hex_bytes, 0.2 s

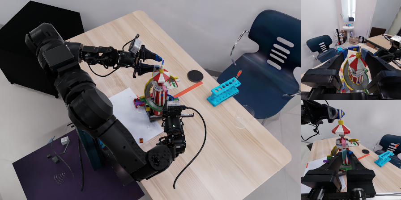R 80 873 618, -8 0 100, 100 1 8, 0. L 44 785 717, 99 0 -17, -17 1 -99, 35. Camera 1094, 1 82 57, 100 -1 0

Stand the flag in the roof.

800800800800800800FFF8318148037F781B7F771C
